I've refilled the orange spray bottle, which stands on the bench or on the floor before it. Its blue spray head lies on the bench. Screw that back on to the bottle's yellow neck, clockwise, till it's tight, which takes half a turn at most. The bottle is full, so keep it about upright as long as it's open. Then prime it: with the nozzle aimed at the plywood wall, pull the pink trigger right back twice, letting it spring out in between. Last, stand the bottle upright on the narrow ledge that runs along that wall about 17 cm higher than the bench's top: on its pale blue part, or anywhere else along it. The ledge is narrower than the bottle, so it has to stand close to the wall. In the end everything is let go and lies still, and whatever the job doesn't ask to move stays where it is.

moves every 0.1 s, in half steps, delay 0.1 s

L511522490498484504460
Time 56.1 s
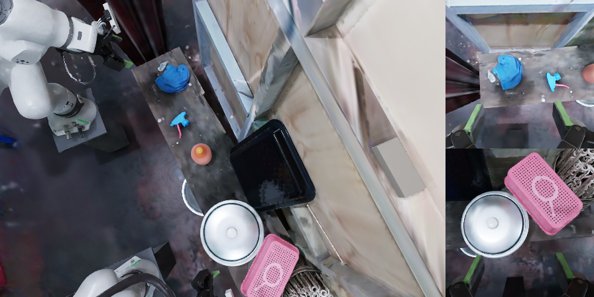C580 R500700183544589517540498408086e357653137 L421697363544587520542500409086e278652315

L523542480497470507460
L532554473498464510461
L533548476495462506470
L529546476495462506480
L528548473495464506489
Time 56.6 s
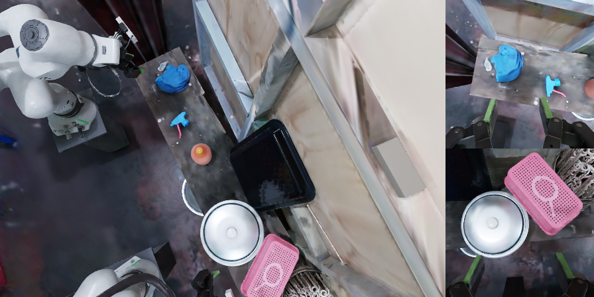C580 R500700183544589517540498408086e357653137 L426708358532591528566499425050e289646310

L530548474493464506500
L530550474492464507500
L530550474492464507500
L530548474493464506500
L529548476494464504500
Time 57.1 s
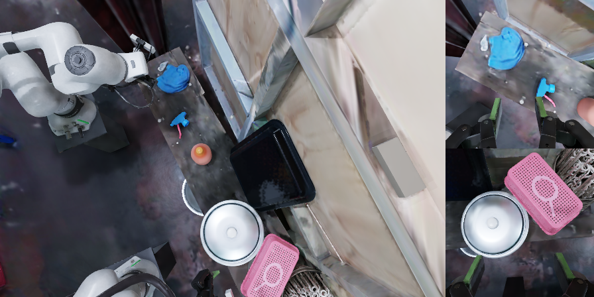C580 R500700183544589517540498408086e357653137 L433721351517594530587499451044e306639307

L527552475491464505500
L528552473491464505500
L529552476492464503500
L527550475493464501500
L526552477491464500500
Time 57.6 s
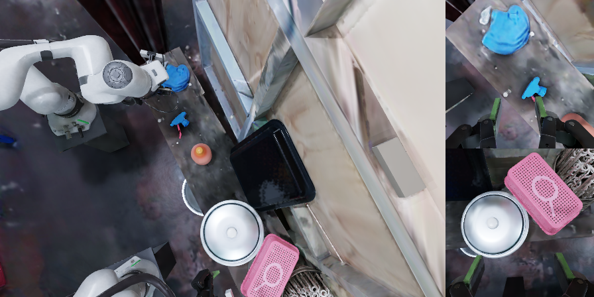C580 R500700183544589517540498408086e357653137 L439735345505596526598500482044e324634309

L528554478490464502500
L528556478491464500500
L528554478492466498500
L525556479492466498500
L525556481492464498500
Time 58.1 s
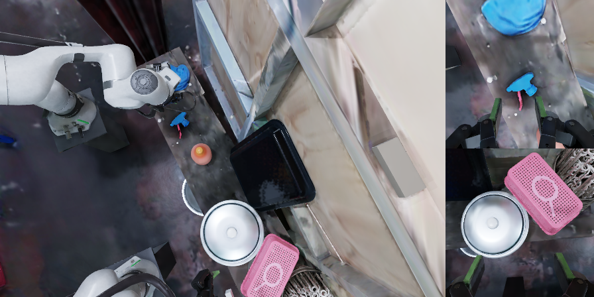C580 R500700183544589517540498408086e357653137 L445749339498598518599500516044e340631316

L526556481490464498500
L525558481491466496500
L523558480493466497500
L522560482493464497500
L521562479493464497500
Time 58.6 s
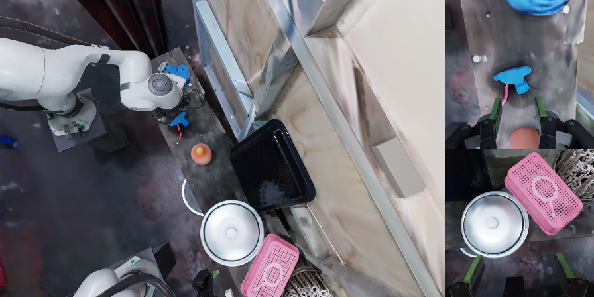C580 R500700183544589517540498408086e357653137 L451765334495600507586500551044e355633322

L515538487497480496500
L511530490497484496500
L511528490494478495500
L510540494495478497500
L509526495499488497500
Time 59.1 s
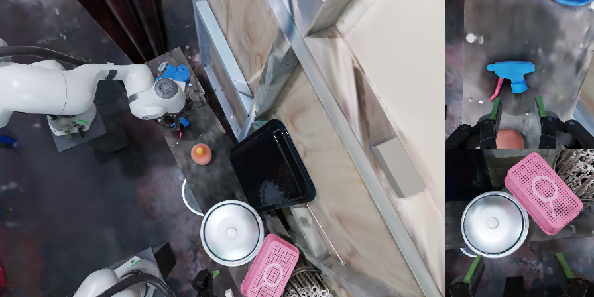C580 R500700183544589517540498408086e357653137 L454774331497600503575500566044e361638313

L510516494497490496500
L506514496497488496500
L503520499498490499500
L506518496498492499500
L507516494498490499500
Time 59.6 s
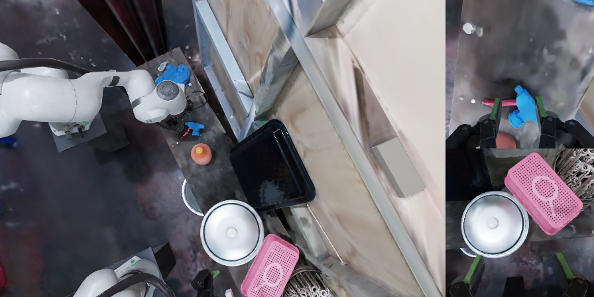C580 R500700183544589517540498408086e357653137 L455779330499600501568500573044e364641309

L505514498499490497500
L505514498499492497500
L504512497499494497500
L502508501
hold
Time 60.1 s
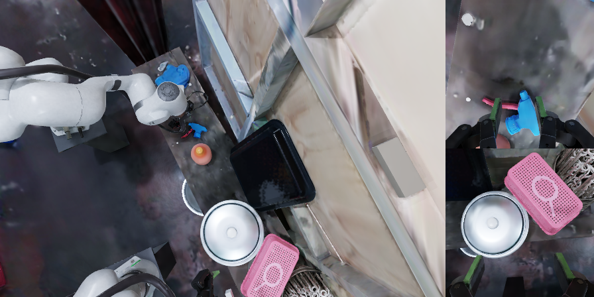C580 R500700183544589517540498408086e357653137 L456782330500600500563500578044e366643307

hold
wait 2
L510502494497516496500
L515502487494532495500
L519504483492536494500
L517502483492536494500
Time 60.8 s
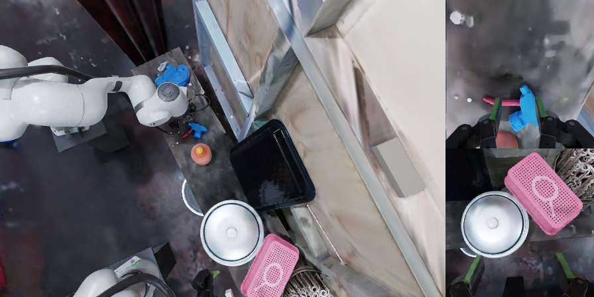C580 R500700183544589517540498408086e357653137 L458782328503600497576500565044e368643309

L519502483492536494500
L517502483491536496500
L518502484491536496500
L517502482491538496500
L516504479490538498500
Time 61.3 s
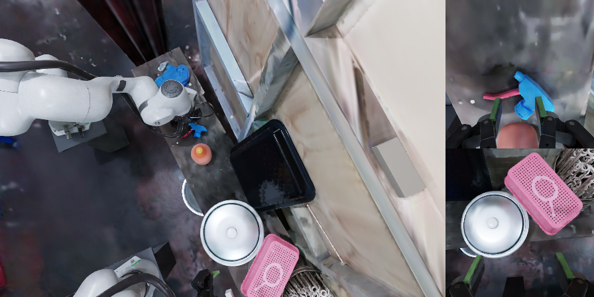C580 R500700183544589517540498408086e357653137 L462783324505599490592500538044e371644312

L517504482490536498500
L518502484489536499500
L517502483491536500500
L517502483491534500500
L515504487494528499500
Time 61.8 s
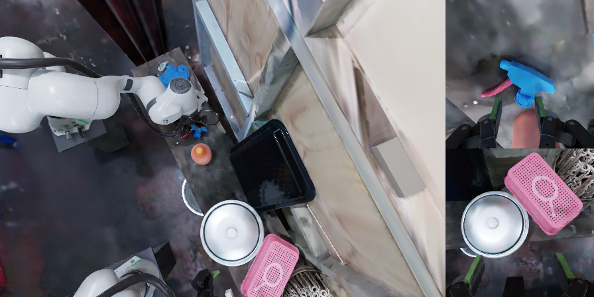C580 R500700183544589517540498408086e357653137 L466784319501598481600500505044e376646314

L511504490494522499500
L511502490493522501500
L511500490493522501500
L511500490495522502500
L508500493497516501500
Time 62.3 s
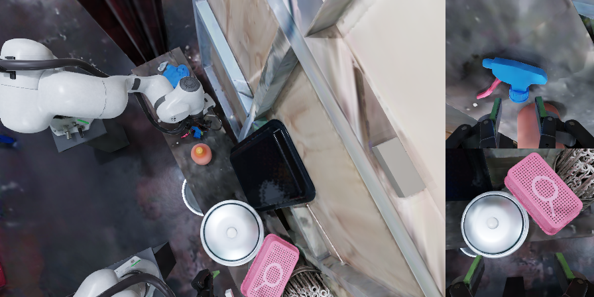C580 R500700183544589517540498408086e357653137 L469784316496597475599500484044e379648314

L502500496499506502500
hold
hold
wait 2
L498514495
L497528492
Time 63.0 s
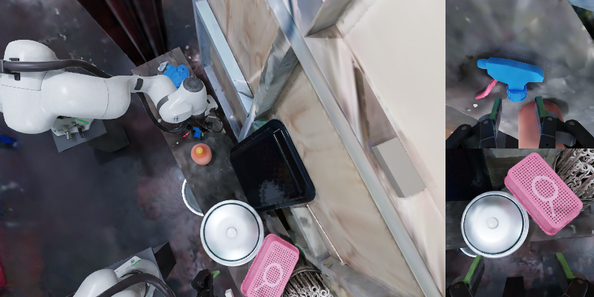C580 R500700183544589517540498408086e357653137 L470785315494597475598500479044e381650314

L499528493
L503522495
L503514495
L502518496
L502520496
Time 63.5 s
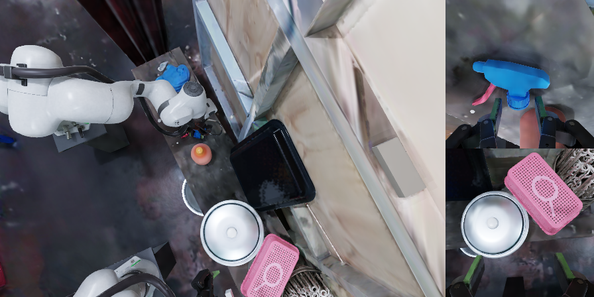C580 R500700183544589517540498408086e357653137 L469791314494597475598501479044e383652312

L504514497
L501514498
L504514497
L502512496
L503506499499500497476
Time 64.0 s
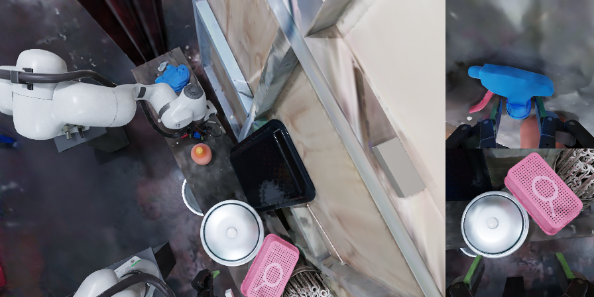C580 R500700183544589517540498408086e357653137 L469794313494597475598501479044e384654311

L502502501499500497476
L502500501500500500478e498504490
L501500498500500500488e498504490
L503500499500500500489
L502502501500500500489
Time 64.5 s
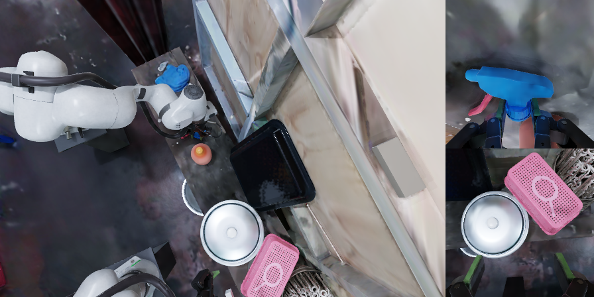C580 R500700183544589517540498408086e357653137 L469794313494597475598500479031e384655310

hold
hold
hold
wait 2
R497496530498486504460 L500472500504500497490
R496492560497472505460 L499444502508500497490
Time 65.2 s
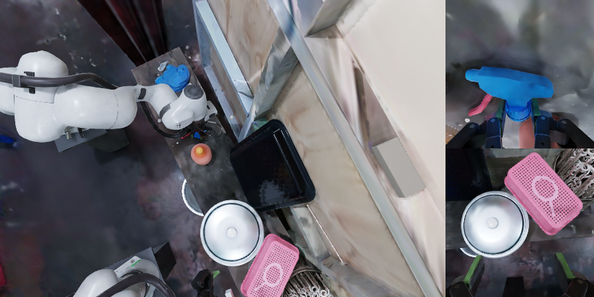C580 R500700184543589517541497409085e358652137 L469794313495597475598500479031e383654309

R498492552499480506461 L496450500507500499490
R499492544499482506472 L492454503518502495490
R494494550497474505481 L498454510531504490490
R495494548498480504491 L497456496524502491490
R500494547497482505500 L492452498522502495490
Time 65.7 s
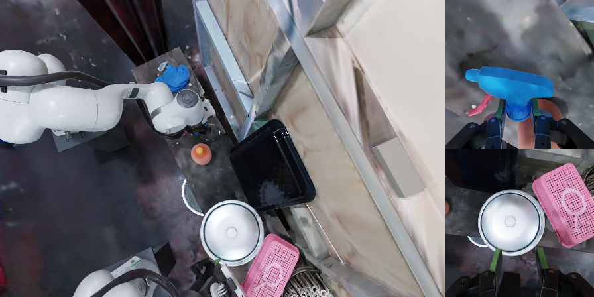C580 R499698199534591524561498421044e367646132 L470779311501600492597497476031e373648306

R499492550496474505500 L498450519530504492490
R496492547497480505500 L501454503524502491490e455490472
R500492547497482505500 L492456494521502492490e451492468
R497492549496474505500 L496452518531504490490
R496492547497482505500 L499454502523502493490
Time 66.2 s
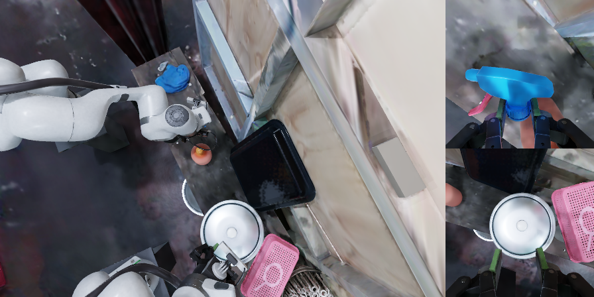C580 R497696211526593527577497436044e377640132 L470768315508598515596496472031e362646300

R500494547497482505500 L494456495520502494490
R496492551496474505500 L501452516528502491490
R493492548498480504500 L500454504524502491490
R502492547496482505500 L491458491523502493490
R499494550496474503500 L502450510531504490490
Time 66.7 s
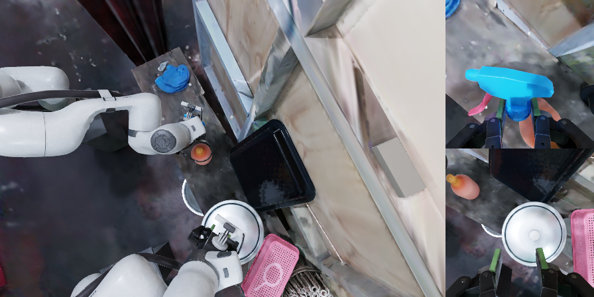C580 R497695222519594528586498449044e387635134 L470757313514594532595496469031e352646293

R496494547496480505500 L503456504524502491490
R500494547496482505500 L494460489523500493490
R496490551495474502500 L502450505528502491490
R494490546496480503500 L504454500521502492490
R500496547494482504500 L496462480523502493490e466538460
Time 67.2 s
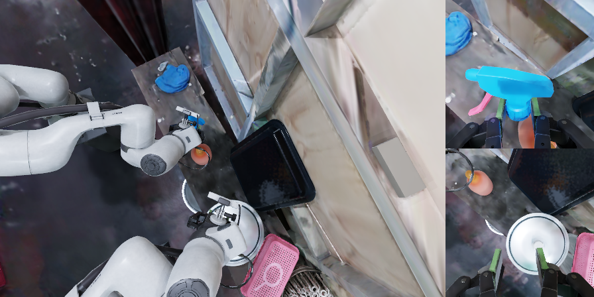C580 R496693235511596527595498468044e396631138 L471745312523582553594496465031e343652284

R498492552495474502500 L508458488528504491490e473550454
R495492548496480503500 L507462486523502493490
R500496547496482503500 L500490467523500493490
R495494548495474502500 L514504469528502491490
R494494546495482502500 L515506472523504493490
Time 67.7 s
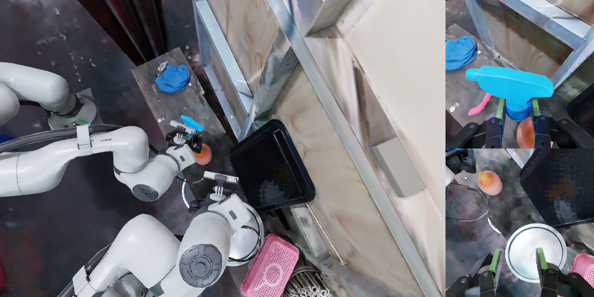C580 R495692246505597525599498487044e405628146 L472737306530567568592497462031e336663275

R497500549494482504500 L506514469523502493490
R495500553495472502500 L510506478526502492490
R492496545495480502500 L511506481521502492490
R498504547496482500500 L506516478524502491490
R490506549494474499500 L509506486527502490490
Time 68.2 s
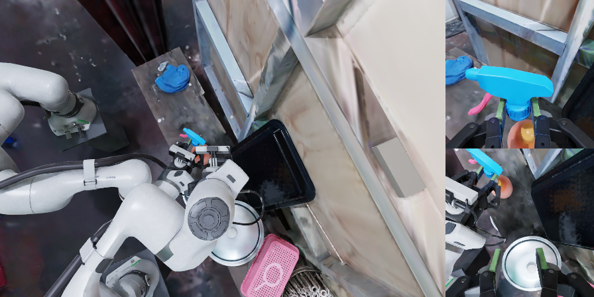C580 R493691259500598520600499507044e413626156 L474740298537548580591499458031e335679267

R489504543496482500500 L507506486521502492490
R493510548493482501500 L503516484523502493490
R491510547494474499500 L509506491528502491490
R489508543496482500500 L507504490523502493490
R490518544496482500500 L501512494508500497490
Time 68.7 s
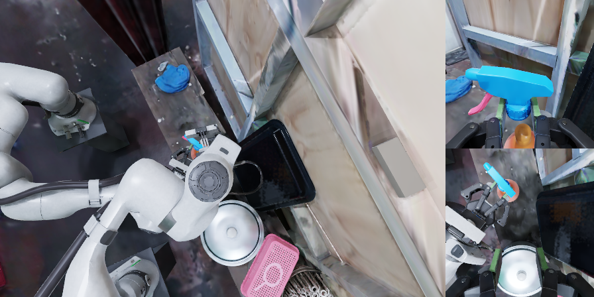C580 R490694273496599515596499528044e419627166 L476743293543522588589503455031e334692263

R488522541495474497500 L501496507
R486518540496482500500 L503494508
R488526539494482499500 L500504504
R487528533495472497500 L501506503
R483524532496482498500
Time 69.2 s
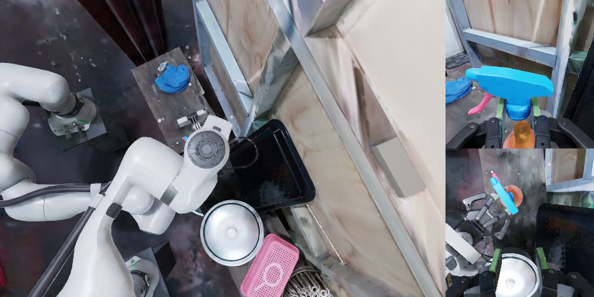C580 R487699281495599510589500546044e423628174 L476742294542524587590503456031e334695263

R486534531496484498500
R484540525495474496500
R483534523495480497500
R485534522495482496500
R488532512495474496500
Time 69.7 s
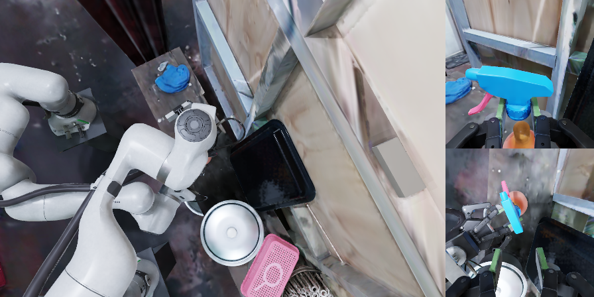C580 R482708289496600505579500562044e425630181 L476742294542524587590502456031e335695263

R483530512497482496500
R487532514497482496500
R494526504497476496500
R489526506496482498500
R491524509497488496500
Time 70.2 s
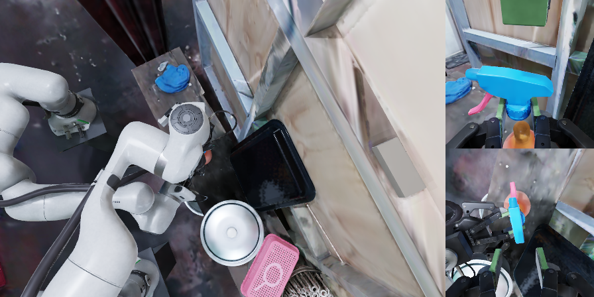C580 R478716291498600502565500576044e425630184 L476742294542524587590503456031e335695263

R494518504497488496500
R492518503497488496500
R495516502499490497500
R498512504
R496512503
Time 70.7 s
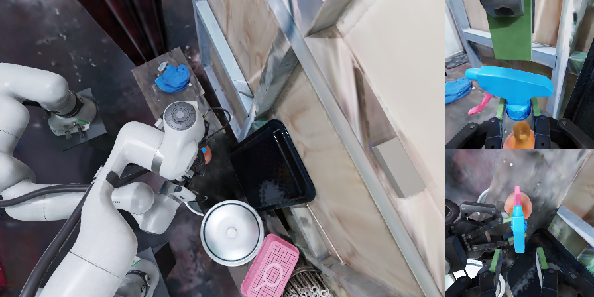C580 R476720292500600500557500582044e425631185 L476742294542524587590503456031e335695263

R494514504
R494516504
R496510503
R500504500
hold
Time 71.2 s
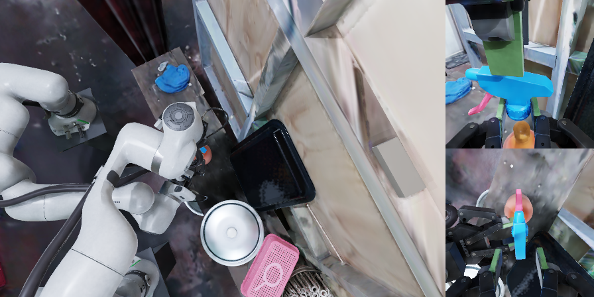C580 R475723292500600500557500582044e425631186 L476742294542524587590503456031e335695263

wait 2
R501520503
R499538506
R501548507500500500492
R500542504500500500492
R500526500500500500460
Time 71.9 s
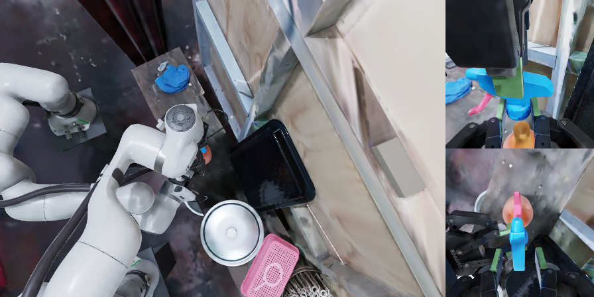C580 R475730293500600500557500582039e426632188 L476742294542524587590503456031e335695263

R500520500500500500465
R501510503500500500468
R501504503500500500477
R501500503500500500483 L500498500500500500515
R501500503500500500483 L500498500500500500515
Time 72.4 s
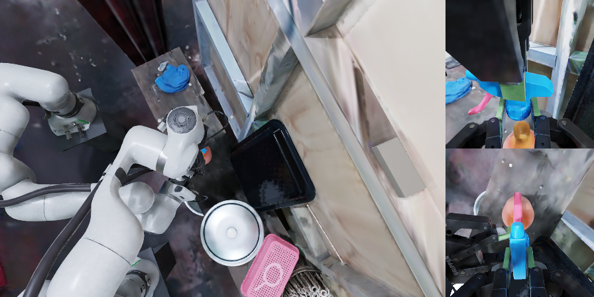C580 R475733293500600499557501582017e426632189 L476742294542524587590503456031e335695262

R501502503500500500483 L500522500500500500527
R500502500 L499548502500500500519
L503570504506496496538
L505572504515490492529
L504550502512492493527
